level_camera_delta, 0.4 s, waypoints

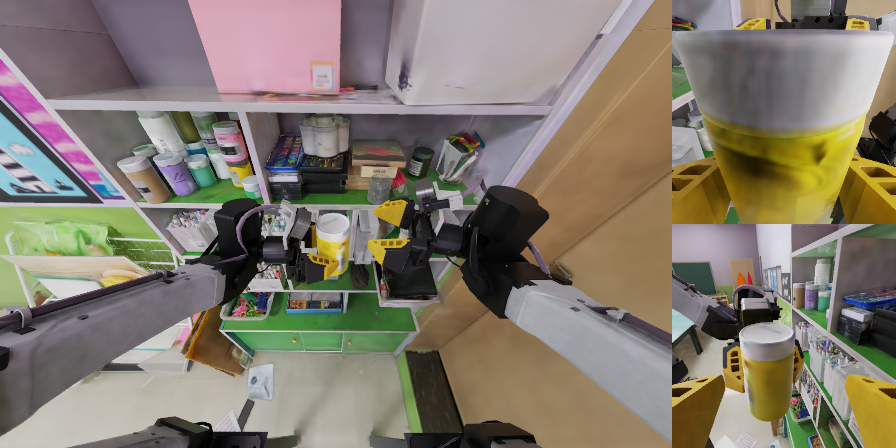R 81 240 255, -97 0 25, 25 2 97, 87. L -4 304 252, 100 6 4, 5 -9 -100, 65. Camera 610, 1 67 74, 100 -1 0

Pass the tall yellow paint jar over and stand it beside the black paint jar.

R486501485500492500500 L502480493507505497487
